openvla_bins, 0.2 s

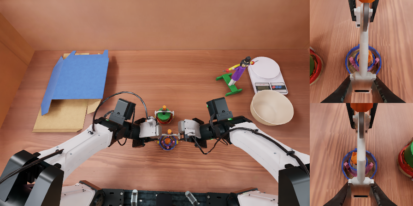R 105 134 668, -72 29 63, 2 -90 43, 22. L 5 134 671, 77 29 57, -2 90 -43, 22. Camera 752, -4 -44 -90

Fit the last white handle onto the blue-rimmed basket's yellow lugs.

128 131 133 128 128 128 32 128 131 134 128 128 128 31
